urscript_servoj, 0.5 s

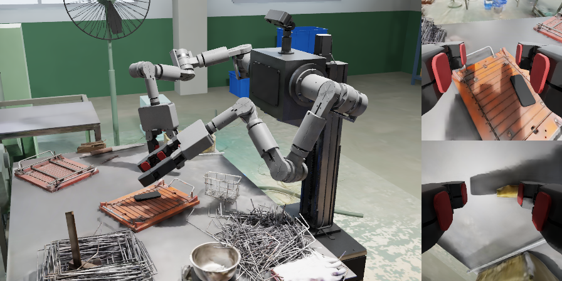R joints -14 81 41 -42 64 107 -14, 466 -197 35, -13 17 -98, 64 -74 -22, 106. L joints -113 -95 155 -116 28 95 -49, 654 146 169, 83 -15 -54, -20 -98 -2, 106. Camera 949 1676 859, -32 -88 -34, -94 34 0
servoj([-0.2369, 1.4196, 0.7187, -0.7359, 1.1155, 1.8636, -0.2496]) # right
rq_move(0) # right
servoj([-1.9762, -1.6621, 2.7031, -2.0236, 0.4866, 1.6622, -0.8472]) # left
rq_move(0) # left

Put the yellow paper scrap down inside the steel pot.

servoj([-0.2517, 1.4645, 0.6921, -0.8039, 1.1331, 1.8994, -0.3038]) # right
rq_move(1) # right
servoj([-1.9851, -1.6557, 2.6875, -2.0337, 0.4740, 1.6631, -0.8398]) # left
